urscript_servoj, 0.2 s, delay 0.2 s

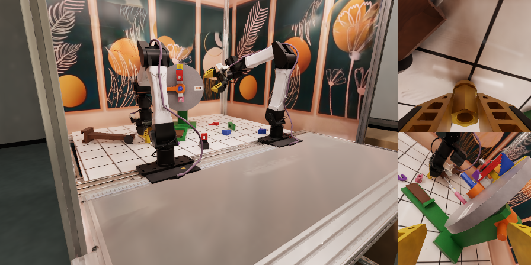R joints 5 83 66 -23 -64 -78, 345 -136 278, 29 91 -28, 77 -4 64, 92. L joints -9 105 67 -52 0 -27, 311 255 31, -1 0 -100, 30 -95 0, 24. Camera -667 608 328, 80 -54 -26, -55 -83 0
servoj([0.0813, 1.4401, 1.1561, -0.3937, -1.1191, -1.3598]) # right
rq_move(3) # right
servoj([-0.1550, 1.8330, 1.1635, -0.9074, 0.0063, -0.4697]) # left
rq_move(190) # left

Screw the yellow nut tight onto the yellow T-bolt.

rq_move(0) # right
servoj([-0.1736, 1.5560, 1.1609, -0.8988, 0.2003, -0.6345]) # left
rq_move(223) # left
